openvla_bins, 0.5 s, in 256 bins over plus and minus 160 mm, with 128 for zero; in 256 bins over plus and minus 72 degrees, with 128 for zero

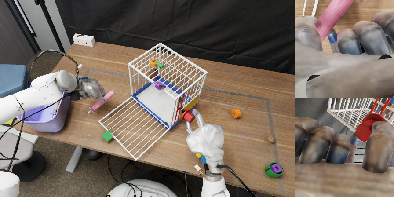R 169 79 787, -32 -54 78, -43 82 39, 28, tips -47 -151 218, -50 -200 220, -19 -163 137, 1 -168 131, 22 -172 125. L -210 6 961, 40 76 52, -26 -44 86, 21, tips -40 146 213, -42 191 217, -11 152 137, 10 155 132, 31 158 127. Camera 880, 0 -60 -80

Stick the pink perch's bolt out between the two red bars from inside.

128 128 128 128 128 128 17 128 128 128 128 128 128 128 128 128 128 128 128 128 128 128 169 135 99 110 151 81 0 128 128 128 128 128 128 128 128 128 128 128 128 128 128 128
